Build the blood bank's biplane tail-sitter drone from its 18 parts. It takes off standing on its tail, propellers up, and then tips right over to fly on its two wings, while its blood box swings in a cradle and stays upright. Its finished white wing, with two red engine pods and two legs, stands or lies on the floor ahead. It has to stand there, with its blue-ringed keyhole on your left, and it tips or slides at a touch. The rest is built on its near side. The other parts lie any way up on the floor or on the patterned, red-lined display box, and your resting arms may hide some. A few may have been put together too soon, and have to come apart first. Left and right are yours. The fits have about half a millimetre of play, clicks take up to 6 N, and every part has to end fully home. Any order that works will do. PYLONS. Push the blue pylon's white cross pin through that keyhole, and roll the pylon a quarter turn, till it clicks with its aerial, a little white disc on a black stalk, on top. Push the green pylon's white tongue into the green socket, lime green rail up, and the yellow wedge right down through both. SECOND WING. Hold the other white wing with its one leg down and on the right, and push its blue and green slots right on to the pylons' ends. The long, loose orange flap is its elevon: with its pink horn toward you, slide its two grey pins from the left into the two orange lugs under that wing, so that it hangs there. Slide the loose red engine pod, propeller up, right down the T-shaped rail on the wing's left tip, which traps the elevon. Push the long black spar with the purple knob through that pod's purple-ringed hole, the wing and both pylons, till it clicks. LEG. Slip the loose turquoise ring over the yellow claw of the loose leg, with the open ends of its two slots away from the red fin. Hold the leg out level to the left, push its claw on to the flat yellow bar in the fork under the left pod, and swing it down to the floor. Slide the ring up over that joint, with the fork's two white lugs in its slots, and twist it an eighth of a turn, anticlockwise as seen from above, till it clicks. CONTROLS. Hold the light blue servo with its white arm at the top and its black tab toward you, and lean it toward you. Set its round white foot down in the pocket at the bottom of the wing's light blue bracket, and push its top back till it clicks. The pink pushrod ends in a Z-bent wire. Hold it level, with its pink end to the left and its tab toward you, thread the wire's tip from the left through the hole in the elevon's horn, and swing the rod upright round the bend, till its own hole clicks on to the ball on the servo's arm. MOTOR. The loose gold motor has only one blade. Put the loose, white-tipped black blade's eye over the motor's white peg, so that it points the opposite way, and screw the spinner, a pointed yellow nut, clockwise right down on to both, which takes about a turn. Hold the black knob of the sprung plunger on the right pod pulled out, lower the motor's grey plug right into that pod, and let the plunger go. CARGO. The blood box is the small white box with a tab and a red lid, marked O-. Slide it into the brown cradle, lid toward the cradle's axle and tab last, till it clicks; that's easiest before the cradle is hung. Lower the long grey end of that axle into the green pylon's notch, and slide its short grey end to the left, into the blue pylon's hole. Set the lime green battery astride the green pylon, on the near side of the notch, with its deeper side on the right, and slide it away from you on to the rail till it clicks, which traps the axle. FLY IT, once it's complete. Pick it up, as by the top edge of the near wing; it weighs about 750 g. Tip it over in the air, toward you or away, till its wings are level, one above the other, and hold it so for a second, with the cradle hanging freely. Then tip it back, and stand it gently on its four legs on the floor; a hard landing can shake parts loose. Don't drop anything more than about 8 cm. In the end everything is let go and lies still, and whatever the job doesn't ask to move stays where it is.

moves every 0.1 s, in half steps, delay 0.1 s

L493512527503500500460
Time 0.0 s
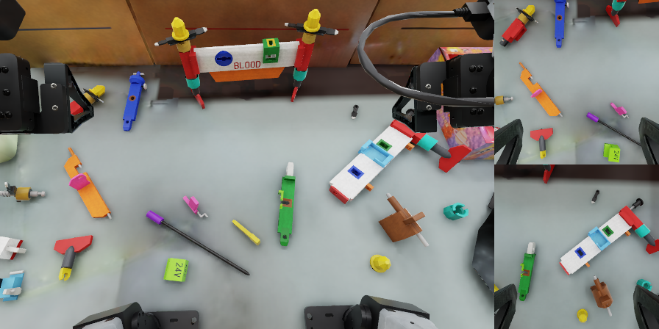C564 R559565300499588547600499504099 L438564297498588548600501503098

L487522554506500499460
L486524551504500498476
L485530563507502497495
L484528569509502497500
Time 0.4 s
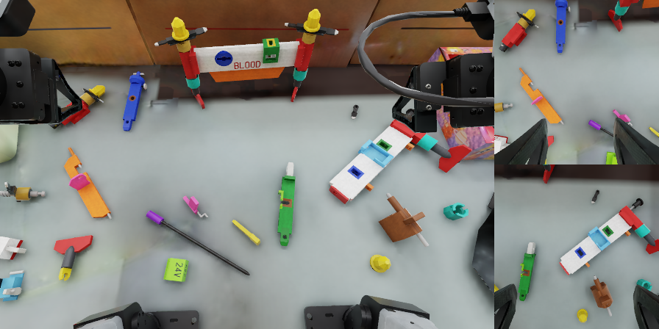C564 R559565300499588547600499504099 L437567303498587549600501503055

L480534581511502498500
L483526566511502498500
L482530568511502498500
L482530571514502498500
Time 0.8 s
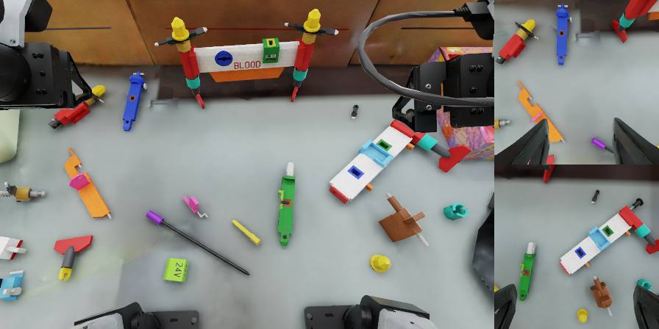C564 R559565300499588547600499504099 L434572312498586551600500503054

L480540581514502498500
L484536565511502498500
L483536566511502498500
L482534568516502499500
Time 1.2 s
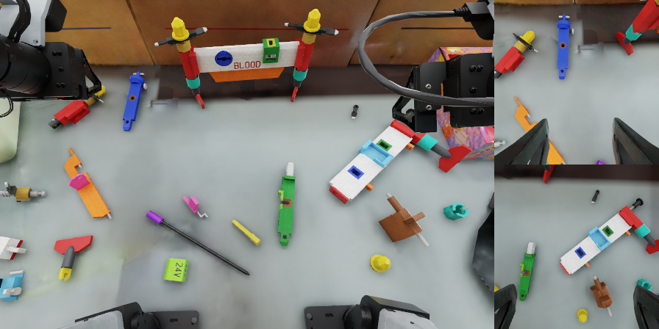C564 R559565300499588547600499504099 L432578321499584554600500503054

L478546577516502499500
L483540556511502498500
L482538558511502498500
L482536561514502498500
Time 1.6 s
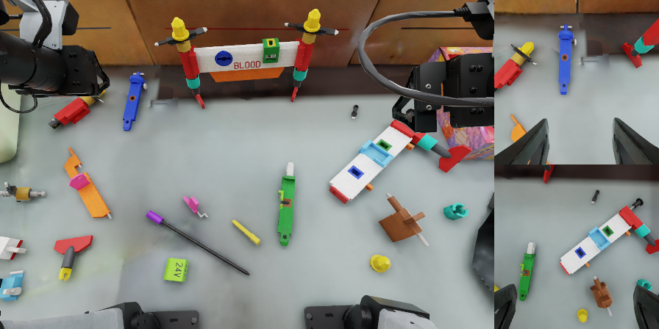C564 R559565300499588547600499504099 L429586331499582558600499502054

L481546565516504499500
L482556561513504499500
L483554556513504499500
L483546556516504499500
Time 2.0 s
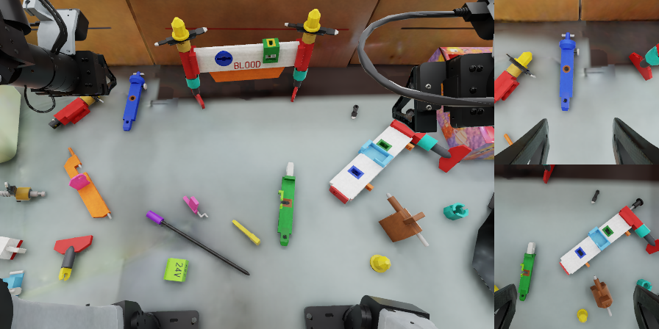C564 R559565300499588547600499504099 L427594339500579561600499502054

L484546555516504499500
L483550552516504499500
L484552547514504500500
L485552546514504500500
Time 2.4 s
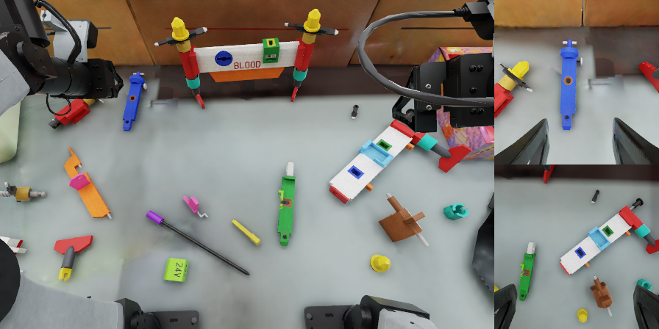C564 R559565300499588547600499504098 L425603346501576565600498501054

L485550543514504500500
L486550541514504500500
L486550537514504500500
L489552534514504500500
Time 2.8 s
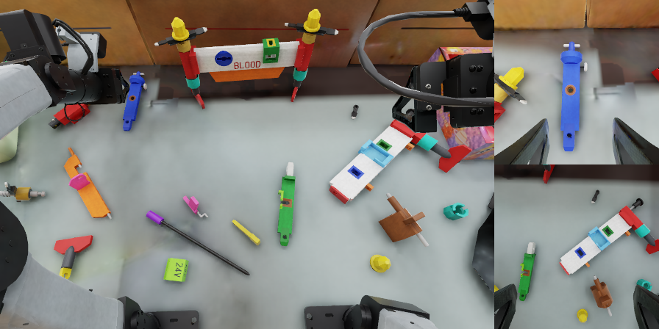C564 R559565300499588547600499504098 L423612351501574568600498501054

L488552531514506500500
L489552529514506500500
L489550526514506500500
L491546523514504500500
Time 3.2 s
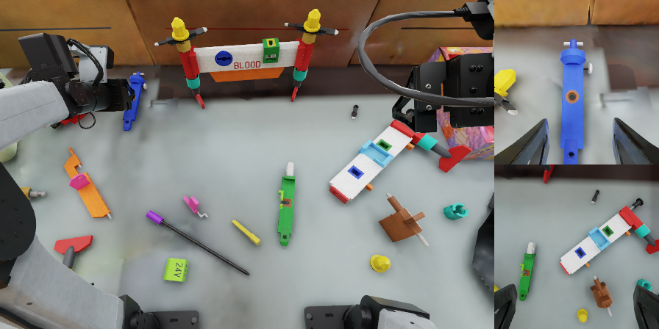C564 R559565300499588547600499504098 L422621355502571571600498500054

L493532517512504501500
L494526515512504501500
L494522513512504501500
L495526511510504500500
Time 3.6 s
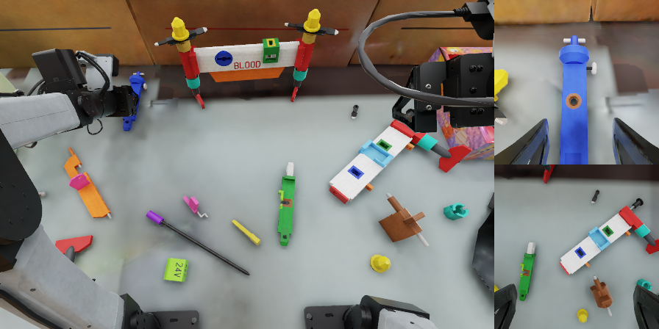C564 R559565300499588547600499504098 L422626357502567574600498499054

L495530507507504500500
L497524505506504499500
L497520505504504501500
L495522504504504501500
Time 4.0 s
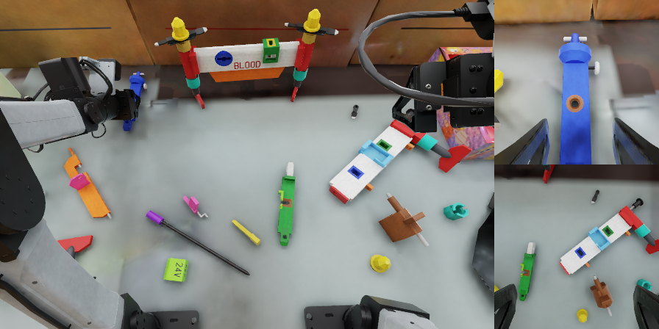C564 R559565300499588547600499504098 L421629358502565576600498498054

L496526502
L498526499
L498520499
L498512499
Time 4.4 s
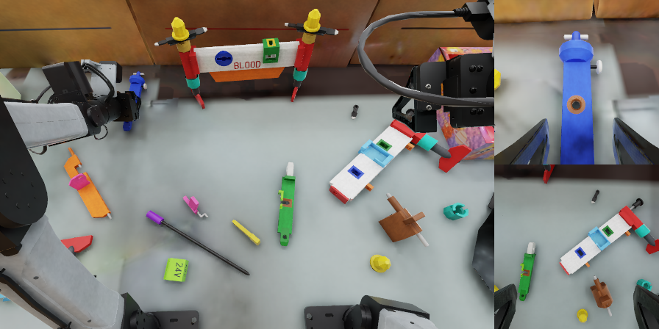C564 R559565300499588547600499504098 L421631358502565576600498498054

L498510499
L498512499
L500512497
L500512497
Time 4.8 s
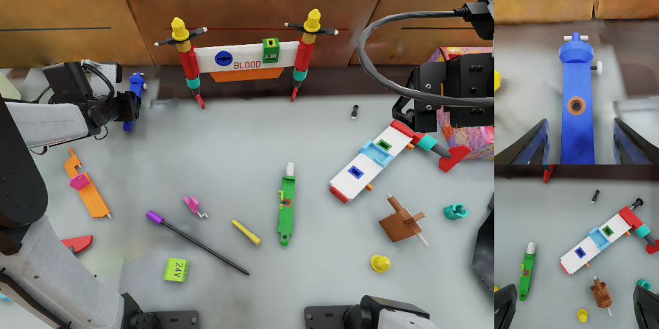C564 R559565300499588547600499504098 L421631359503564577600498498054

L500508497
hold
hold
hold
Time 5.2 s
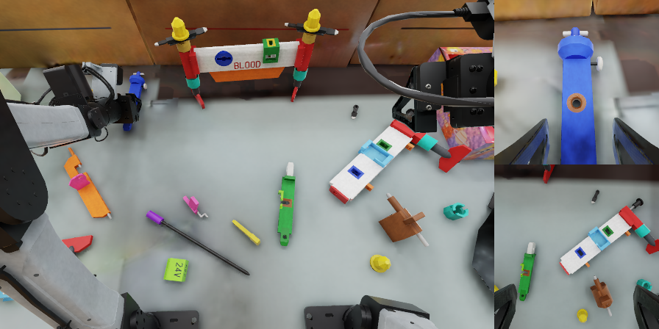C564 R559565300499588547600499504098 L421632358504564577600498497054

L503510509502498501500
L505518518
L506522523
L502512521
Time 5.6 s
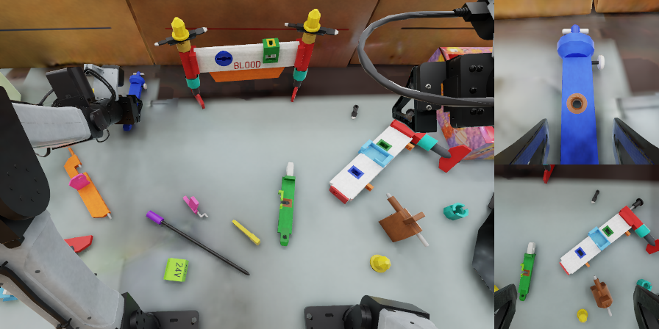C564 R559565300499588547600499504098 L421635359504564576600498496054

L501496527505496503500
L502484533507496505500
L502490533505498503500
L503494531
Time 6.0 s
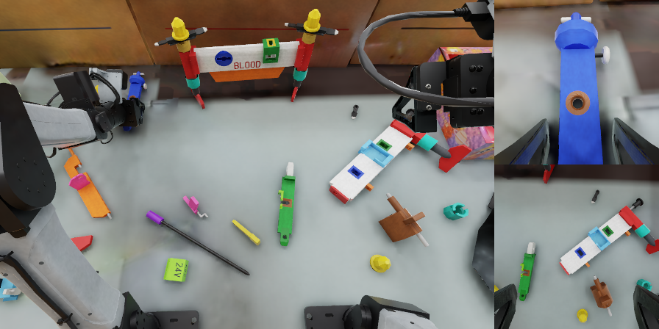C564 R559565300499588547600499504098 L421638360503565576600499497054

L501496530
L503498527
L505498521502496501475
L507498515502496501475
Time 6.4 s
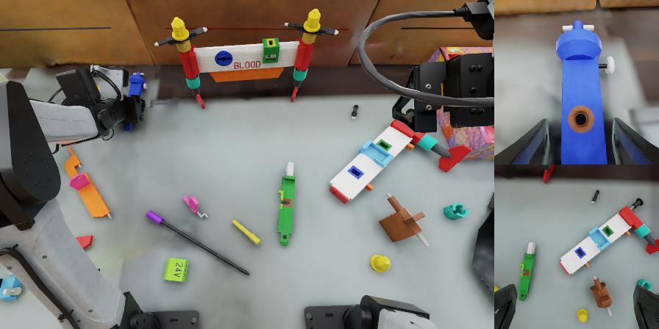C564 R559565300499588547600499504098 L420639363503563577600500496048

L508498510500496500487
L506498509
L506498509
L506498509
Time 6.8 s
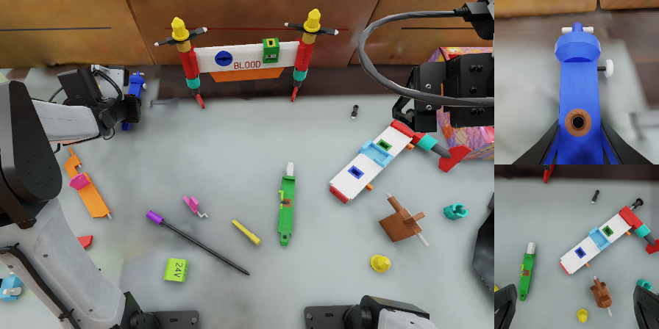C564 R559565300499588547600499504098 L420639364502563578600500497030

L506498509500498500470
L504498505500498500470
L500498503498500499471
hold
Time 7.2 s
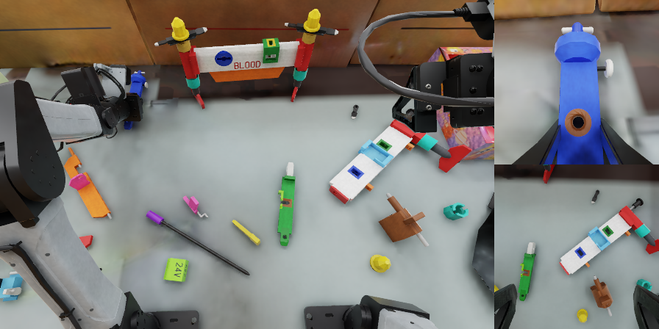C564 R559565300499588547600499504098 L421639365502563578600500498030

hold
hold
hold
hold
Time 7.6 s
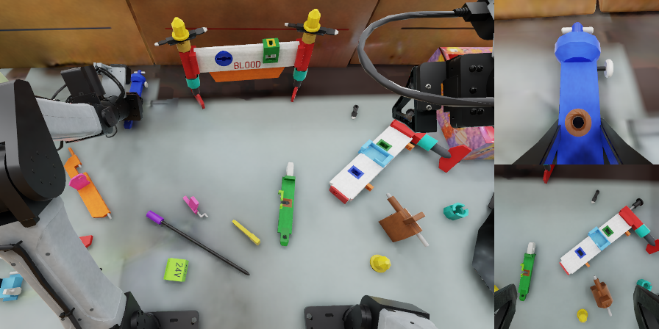C564 R559565300499588547600499504098 L421639365502563577600500498030

hold
R502508526505492493477 L500488500
R503518551508484489477 L500476500
R503528576513476482489 L513462495
R505532591515472479500 L524446490500498500490
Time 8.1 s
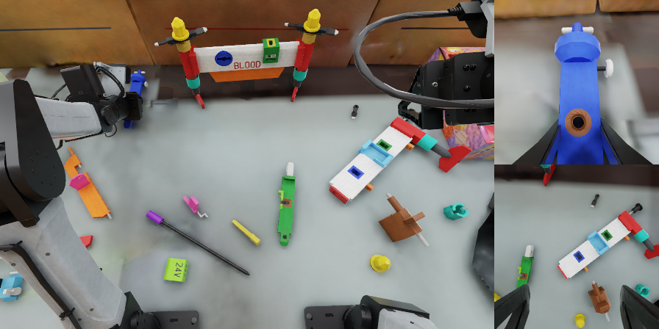C564 R559566303499588548600497507076 L421638365502564577600500498030

R504526588518472478500 L531438487
R503522590520472478500 L547424479500496503490
R502524592523470474500 L555422470499494502490
R499522585522472476500 L552432468496492502490
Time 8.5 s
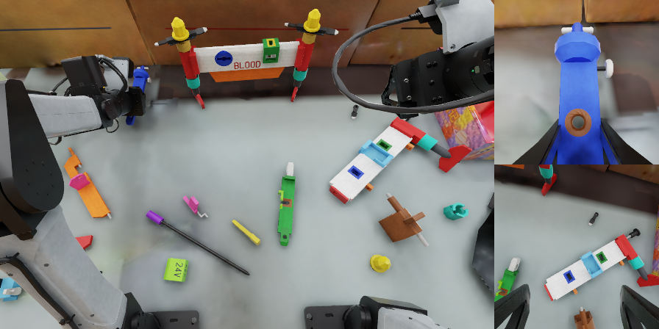C564 R559572313500585552598489518076 L425633364502565576600499498030

R496524585522472476500 L551436462496490502490
R495524587523472474500 L548442453495490504490
R496520580522474476500 L542450451495490504490
R493524580521474473500 L541446448497488505490
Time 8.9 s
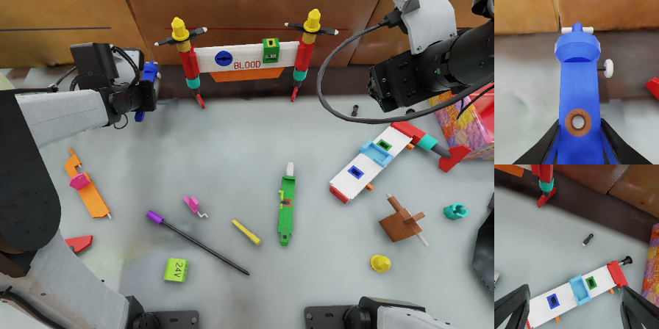C564 R558578325501580560592476531076 L437623359501568574600499499030

R492526582522472472500 L542444444497488505490
R491522572520474475500 L533452445497488505490
R491524569523476474500 L534450441497488505490
R489522568523476474500 L533454435497488505490
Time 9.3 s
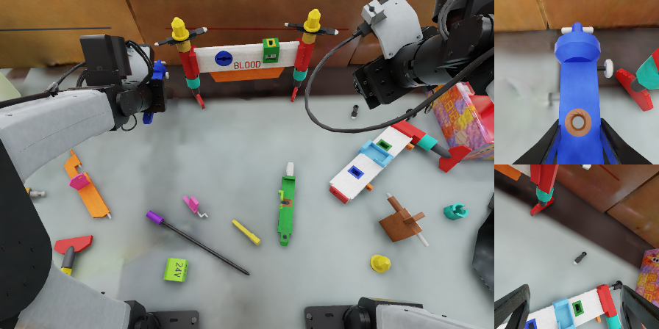C564 R556584335501575566584463540076 L445616352499569572600501501030

R487522564523476474500 L531458431497488505490
R486522566523476474500 L532456427498488506490
R486524561524476473500 L527458423498486506490
R484520557524478473500 L522462423498486506490
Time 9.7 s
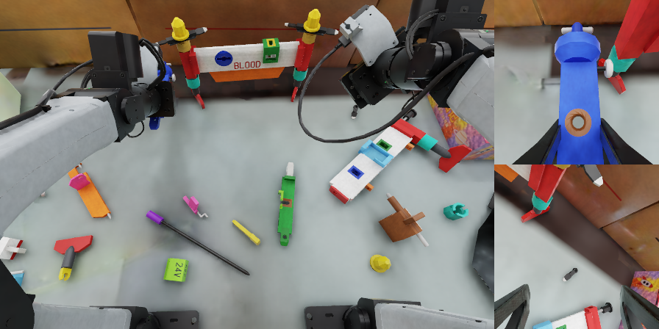C564 R554590342501570572574451546076 L452610343496570571600503503030

R481522555524478473500 L520464419498486506490
R479522554525478471500 L516468414499486509490
R486514544522482476500 L506478431499488509490
R487512540520484478500 L524490466499490504490
